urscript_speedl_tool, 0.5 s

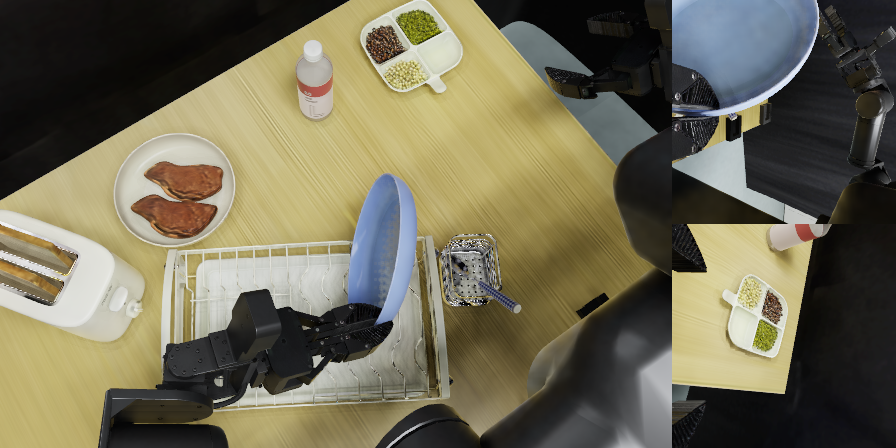R 353 850 554, -60 59 54, 66 -2 75, 105. L 53 765 112, 89 36 28, 36 -19 -91, 5. Camera 1056, 0 95 30, 100 0 0

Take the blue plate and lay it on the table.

speedl(in_tool([0.030, -0.086, -0.045, -0.03, -0.41, 0.51]), a=5) # right
rq_move(159) # right
speedl(in_tool([0.005, -0.116, 0.082, 0.03, -0.69, 0.62]), a=5) # left
rq_move(255) # left
